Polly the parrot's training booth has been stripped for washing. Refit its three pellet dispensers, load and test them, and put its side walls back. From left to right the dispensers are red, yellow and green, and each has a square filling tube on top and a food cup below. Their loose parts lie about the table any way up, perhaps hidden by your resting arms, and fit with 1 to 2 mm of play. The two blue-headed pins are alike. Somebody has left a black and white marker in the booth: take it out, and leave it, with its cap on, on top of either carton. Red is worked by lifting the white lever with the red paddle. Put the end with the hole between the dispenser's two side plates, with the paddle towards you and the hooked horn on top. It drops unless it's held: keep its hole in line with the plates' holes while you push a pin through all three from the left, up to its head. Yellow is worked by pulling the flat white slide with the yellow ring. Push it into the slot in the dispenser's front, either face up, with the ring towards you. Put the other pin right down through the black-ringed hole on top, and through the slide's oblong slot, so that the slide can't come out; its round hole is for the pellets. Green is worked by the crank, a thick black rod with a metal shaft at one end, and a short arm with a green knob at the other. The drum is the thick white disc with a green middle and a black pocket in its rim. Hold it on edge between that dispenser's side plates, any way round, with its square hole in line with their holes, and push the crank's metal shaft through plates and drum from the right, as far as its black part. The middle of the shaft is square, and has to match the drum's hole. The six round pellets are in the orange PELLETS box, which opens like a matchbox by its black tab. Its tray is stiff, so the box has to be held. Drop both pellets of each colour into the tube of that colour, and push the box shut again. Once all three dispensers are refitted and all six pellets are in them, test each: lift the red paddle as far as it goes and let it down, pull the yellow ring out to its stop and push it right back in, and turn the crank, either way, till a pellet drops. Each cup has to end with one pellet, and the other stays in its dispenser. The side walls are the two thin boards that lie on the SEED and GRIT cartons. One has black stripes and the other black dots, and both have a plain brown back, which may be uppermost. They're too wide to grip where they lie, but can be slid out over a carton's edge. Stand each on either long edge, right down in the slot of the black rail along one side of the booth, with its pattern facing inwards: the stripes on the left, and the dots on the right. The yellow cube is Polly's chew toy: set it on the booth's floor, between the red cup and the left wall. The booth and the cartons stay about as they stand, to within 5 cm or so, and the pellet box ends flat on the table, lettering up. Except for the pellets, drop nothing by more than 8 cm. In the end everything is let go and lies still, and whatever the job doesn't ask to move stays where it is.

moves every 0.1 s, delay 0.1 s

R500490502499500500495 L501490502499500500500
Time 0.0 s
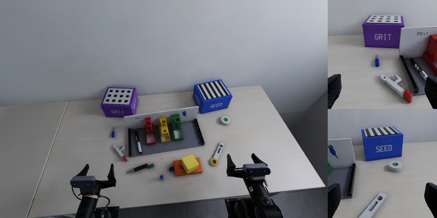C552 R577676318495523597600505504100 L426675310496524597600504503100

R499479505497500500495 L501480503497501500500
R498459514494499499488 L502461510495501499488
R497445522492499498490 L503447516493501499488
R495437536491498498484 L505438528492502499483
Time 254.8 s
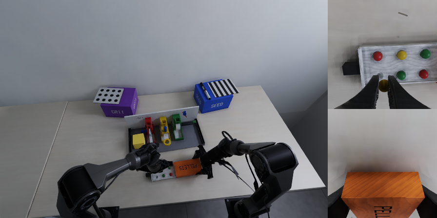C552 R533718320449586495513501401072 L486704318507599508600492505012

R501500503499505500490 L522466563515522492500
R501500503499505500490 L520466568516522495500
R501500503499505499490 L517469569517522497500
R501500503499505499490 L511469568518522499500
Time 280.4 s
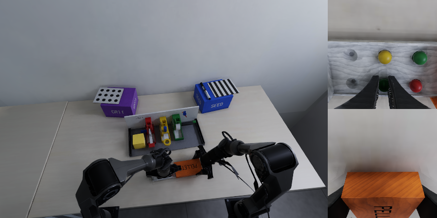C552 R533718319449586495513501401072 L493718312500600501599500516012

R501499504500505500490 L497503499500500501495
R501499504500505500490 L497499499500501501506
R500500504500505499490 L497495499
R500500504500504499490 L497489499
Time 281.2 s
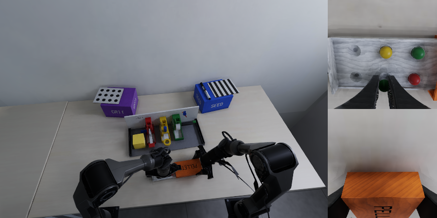C552 R533718319449586495513501401072 L493714311500600500599500515012

R500500504499505499490 L499490501
R500499504499505500490 L499494501
R501499504500505500490 L499495501
R501500504500504499490 L500495502
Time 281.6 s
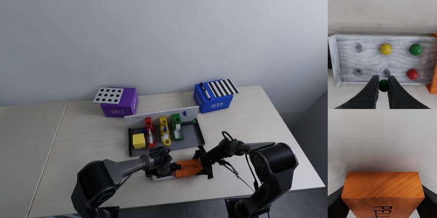C552 R533718319449586495513501401072 L493713311500600500599500515012

R500500504499505499490 L500495501
R500500504499505500490 L500495501
R501500504500505500490 L499495501
R500499504500504499490 L499495501
R500500504500504499490 L499495501
R500500504499505500490 L499495501
R501499504499505500490 L499495501
R501499504500505499490 L500496502
R500500504500505499490 L500497502
R500500504499505500490
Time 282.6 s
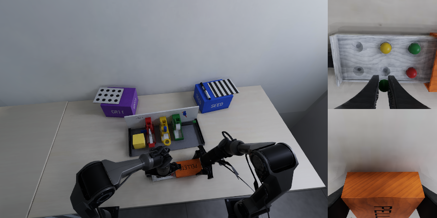C552 R533718319449586495513501401072 L493712311500600500599500515012

R501500504499505500490
R501499504500505499490
R500500504500505499490 L505494508502502498500
R500500504499505500490 L511488515504504495500
R501500504499505499490 L520475527508509491500
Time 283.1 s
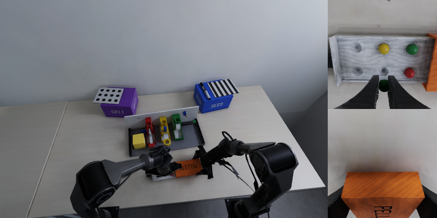C552 R533718319449586495513501401072 L495710313502600502599498514012

R501500504500505499490 L526465537511513488500
R500499504500505500490 L530458549515517487500
R501500504500505500490 L530456556518520487500
R501500504499505499490 L529463564519522490500
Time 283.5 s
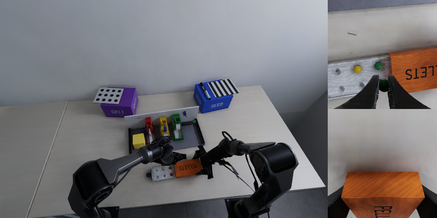C552 R533718319449586495513501401072 L504697327516598514599484497012

R500500503500504499490 L530471571520524492500
R500499504499505500490 L526480576521525496500
R501500504500505499490 L522485578522525499500
R501500504500505499490 L516486576523523501500
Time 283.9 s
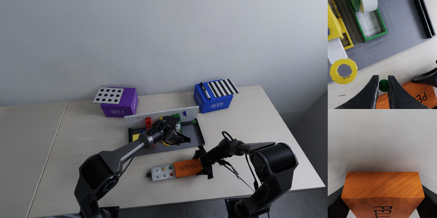C552 R533718319449586495513501401072 L512687351528591530593483467012

R500500504499505499490 L512486574523522502500
R501500504499505500490 L507489564520519503500
R501499504500505500490 L504491555518516503500
R500499504500505499490 L502502536512510502500
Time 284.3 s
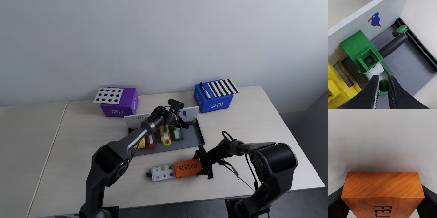C552 R533718319449586495513501401072 L514683373532584543583497444012

R500500504499505499490 L503511522508506501500
R500500504499505499490 L503517511504503499500
R501499504500505500490 L503519507
R501499504500505500490 L502515503
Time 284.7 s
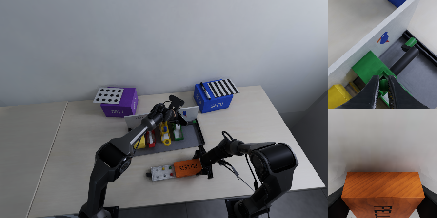C552 R533718319449586495513501401072 L515685377534582547580501440012

R501500504500505499490 L502511502
R500500504500504499490 L501507502
R500500504499505500490 L501505502
R501500504499505500490 L501506502
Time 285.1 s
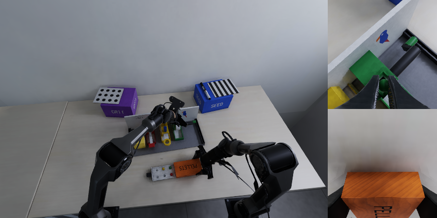C552 R533718319449586495513501401072 L515687378534582547580502439012

R501500504500505499490 L501506502
R500499504500505499490 L501505502
R500500504499505499490 L501506502
R501500504499505500490 L501506502
R501499504500505500490 L501506502
R500500504500505499490 L501506502
R500500504500505499490 L501505502
R500500504499505499490 L500505501
R501500504499505499490 L499503501
R501499504500505500490 L500502501
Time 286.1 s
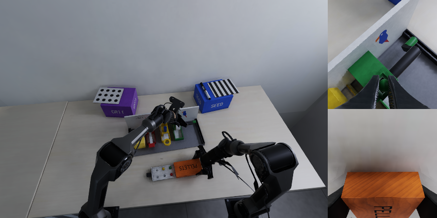C552 R533718319449586495513501401072 L515688378535581547580501439012

R501499504500505500490
R500500504500505499490
R500500504500504499490
R500500504499505499490
R501499504500505500490 L500501501500499500514
R501499504500505500490 L500501500500500500512
R501500504500505499490 L500500500500500500507
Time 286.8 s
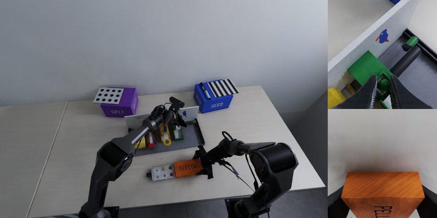C552 R533718319449586495513501401072 L515688378535581547580501439024

R500500504500505499490
R500499504499505500490
R501500504499505499490
R501500504500505499490
R500499504500505500490
R501500504500505500490 L499489499
R501500504500505499490 L499478499
R500500503500504499490 L497479481494494499500
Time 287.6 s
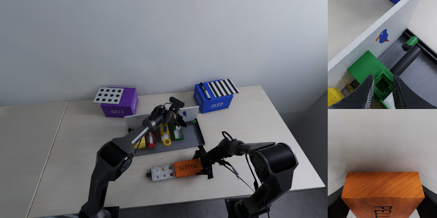C552 R533718319449586495513501401072 L515687378534582546579501439024

R500500504499504499490 L495482463490490499500
R501500504499505499490 L487494443485483499500
R501499504500505500490 L484506428482480500500
R501499504500505500490 L478516423481477502500
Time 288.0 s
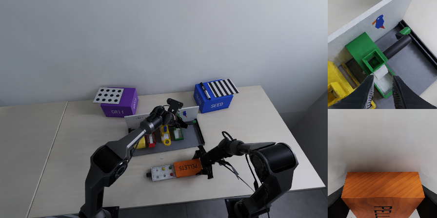C552 R533718319449586495513501401072 L512684363530587540588491453024

R500500504499505499490 L473520425482476503500
R500500504500505499490 L470526429484475505500
R500499504500505500490 L470531431484474506500
R501499504500505500490 L469533437486474508500
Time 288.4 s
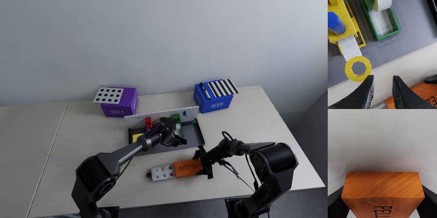C552 R533718319449586495513501401072 L504693339517595528598488482024

R501500504500505499490 L469533443488474510500
R500500503499504499490 L470526455492478510500
R500500504500505499490 L473520464495482509500
R501499504500505500490 L479512475497488506500
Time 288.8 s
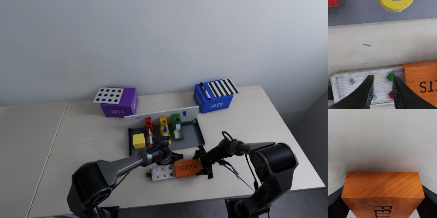C552 R533718319449586495513501401072 L495704322502598519600497508024

R501499504500505500490 L484507483498492505500
R501500504499505499490 L490502491499496503500
R500500504499505499490 L494499495500498502500
R500499504500505500490 L495498497
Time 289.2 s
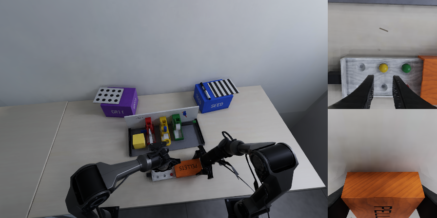C552 R533718319449586494513501401072 L492706319499599517599499516024

R500499504500504500490 L496499497
R500500504500505499490 L496499497
R500500504500505499490 L496499497
R501499504500505500490 L496499498
R501499504500505500490 L496498498
R501500504500505499490 L497498498
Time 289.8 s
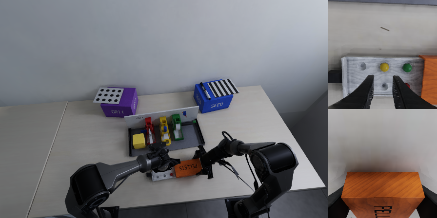C552 R533718319449586494513501401072 L492706319499598517599499516024

R500500504499504499490 L497499498
R500500504499505499490 L497499498
R501499504500505500490 L497499498
R501499504500505500490 L497499498
R500500504500505499490 L497499498
R500500504500505499490 L497499499
R500499504499505500490 L498500499
R501500504499505499490
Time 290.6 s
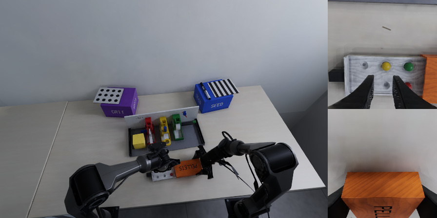C552 R533718319449586494513501401072 L491705318497598517599500516024

R501500504500505499490
R500499504500505500490
R501500504500505500490
R501500504500505499490 L502509502
R500500504500504499490 L503516503
R500500504499504499490 L503517503
R501499504499505500490 L504518504
R501499504500505500490 L504516504
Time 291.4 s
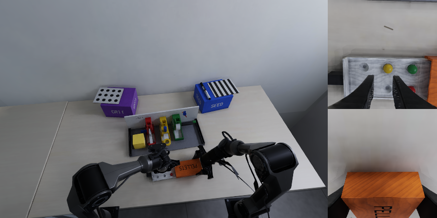C552 R533718319449586494513501401072 L491709318496598517599501516024

R500499504500505499490 L504516504
R500500504500505499490 L503514504
R500500504499505500490 L502513504
R501499504500505500490 L501511503
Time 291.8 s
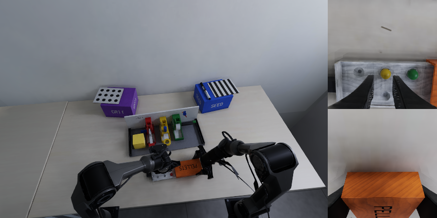C552 R533718319449586494513501401072 L492713319496598517599501515024

R501499504500505499490 L501511503
R500500504500505499490 L501512503
R500500504499505500490 L501510503
R501499504500505500490 L500508503
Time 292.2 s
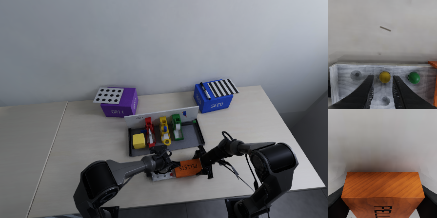C552 R533718319449586494513501401072 L492715319496598517599501515024

R501499504500505499490 L500505503
R500500504500505499490 L501504502
R500500504499505500490 L501504502
R501499504499505500490 L501504502
R501499504500505499490 L500504502
R500499504500505499490 L501504502
R500500504499505500490 L501504502
R501500504500505500490 L501504502
R500499504500505499490 L500504503
R500500504500504499490 L500504503
R501500504499505499490 L501503502
